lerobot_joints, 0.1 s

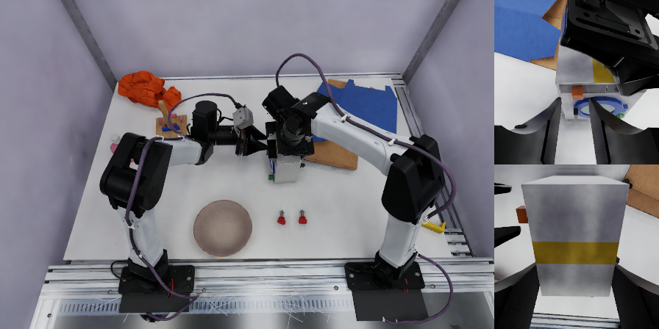R joints 40 108 94 -60 12 33, 314 -61 124, 34 3 -94, 9 -100 0, 70. L joints -22 111 57 33 62 19, 364 4 128, 9 -99 -14, -100 -8 -2, 30. Camera -137 47 855, 50 1 -86, -1 -100 -2
{"right_j1.pos": 39.5, "right_j2.pos": 108.3, "right_j3.pos": 94.0, "right_j4.pos": -60.0, "right_j5.pos": 11.7, "right_j6.pos": 33.0, "right_grip.pos": 83, "left_j1.pos": -21.5, "left_j2.pos": 110.6, "left_j3.pos": 57.5, "left_j4.pos": 33.3, "left_j5.pos": 62.3, "left_j6.pos": 18.6, "left_grip.pos": 36}

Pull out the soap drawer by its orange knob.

{"right_j1.pos": 39.6, "right_j2.pos": 108.9, "right_j3.pos": 94.3, "right_j4.pos": -60.0, "right_j5.pos": 11.7, "right_j6.pos": 33.1, "right_grip.pos": 34, "left_j1.pos": -22.7, "left_j2.pos": 111.1, "left_j3.pos": 58.0, "left_j4.pos": 33.4, "left_j5.pos": 60.2, "left_j6.pos": 16.8, "left_grip.pos": 35}
